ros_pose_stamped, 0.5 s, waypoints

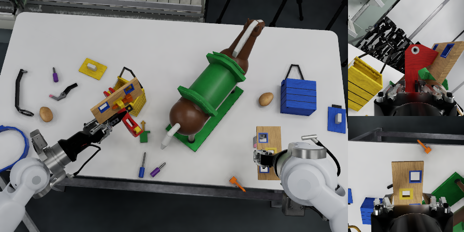R 422 -288 194, 41 -3 -91, -1 100 -4, 64. L 529 117 177, 66 -75 -4, -50 -48 72, 26. Camera 184 -41 1081, 35 1 -94, 4 -100 0
right_pose: {position: {x: 0.4221, y: -0.2879, z: 0.1938}, orientation: {x: -0.010, y: 0.978, z: -0.018, w: 0.208}}
right_gripper: {position: 0.0636}
left_pose: {position: {x: 0.5288, y: 0.1174, z: 0.1768}, orientation: {x: 0.722, y: -0.018, z: 0.467, w: 0.511}}
left_gripper: {position: 0.0260}

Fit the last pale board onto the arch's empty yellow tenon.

right_pose: {position: {x: 0.4107, y: -0.2211, z: 0.2171}, orientation: {x: -0.132, y: 0.960, z: -0.011, w: 0.245}}
right_gripper: {position: 0.0230}
left_pose: {position: {x: 0.5096, y: 0.1342, z: 0.1761}, orientation: {x: 0.746, y: -0.124, z: 0.439, w: 0.484}}
left_gripper: {position: 0.0000}
